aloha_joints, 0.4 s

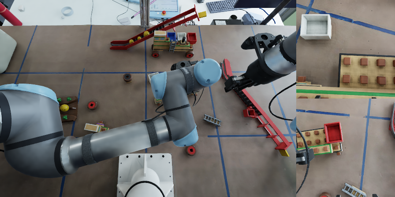R joints 45 -80 134 -108 118 49, 367 -349 259, 1 0 -100, 10 -99 0, 52. L joints -20 -163 -60 -91 -92 -90, 420 -166 94, 19 5 -98, 23 -97 0, 78. Camera 184 -5 699, 32 -2 -95, -3 -100 1
[-0.357, -2.850, -1.049, -1.593, -1.608, -1.572, 0.89, 0.786, -1.404, 2.332, -1.889, 2.060, 0.852, 0.59]

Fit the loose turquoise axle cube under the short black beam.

[-0.356, -2.852, -1.038, -1.601, -1.607, -1.573, 0.42, 0.786, -1.404, 2.332, -1.889, 2.060, 0.852, 0.59]
